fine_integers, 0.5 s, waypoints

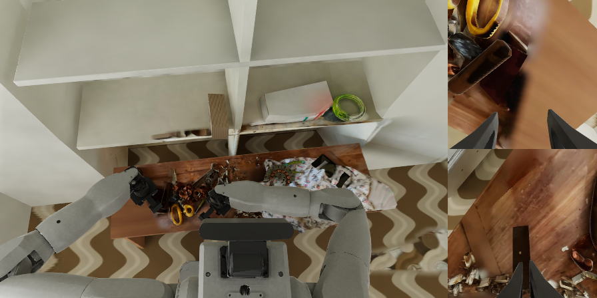R 377 58 54, 0 1 -100, 67 75 1, 6. L 398 356 131, -3 -2 -100, -68 73 1, 45. Camera 37 50 1335, 44 -1 -90, 0 -100 1
37729,5765,5448,11178,29345,149,622,39840,35585,13067,11365,-28935,72,4510

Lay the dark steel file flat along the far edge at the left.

39447,3915,1945,11338,29237,138,4626,39841,35603,13065,11377,-28931,48,4636
